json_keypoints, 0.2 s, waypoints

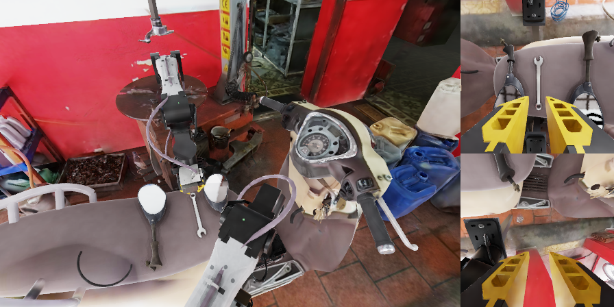R 116 -238 150, 30 7 -95, 95 2 30, 28. L -10 13 155, 0 -39 -92, -100 2 -1, 23. Camera -31 -416 718, 22 68 -70, 95 -31 0
{"right": {"points": [81.0, -246.8, 264.4, 93.5, -238.4, 142.9, 139.3, -237.5, 157.2]}, "left": {"points": [-9.4, 60.0, 264.8, -31.1, 13.0, 154.4, 12.0, 12.4, 154.6]}}

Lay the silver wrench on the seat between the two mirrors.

{"right": {"points": [79.9, -246.9, 264.9, 92.4, -238.7, 143.4, 138.3, -237.6, 157.7]}, "left": {"points": [-10.9, 62.6, 275.0, -32.7, 11.3, 166.5, 10.8, 10.7, 166.8]}}
